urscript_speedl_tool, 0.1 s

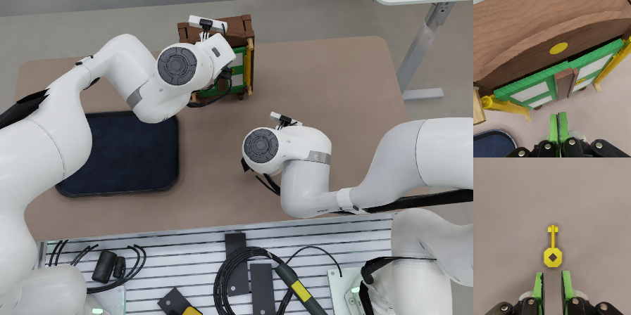R 85 1092 498, 14 94 31, 91 0 -42, 20. L -77 918 678, 10 82 57, 98 1 -19, 0. Camera 1156, -1 90 43, 100 1 0

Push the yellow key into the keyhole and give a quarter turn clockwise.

speedl(in_tool([0.000, 0.004, 0.073, 0.01, 0.00, 0.04]), a=5) # right
rq_move(112) # right
speedl(in_tool([-0.035, -0.158, -0.046, 0.00, 0.00, 0.00]), a=5) # left
rq_move(254) # left
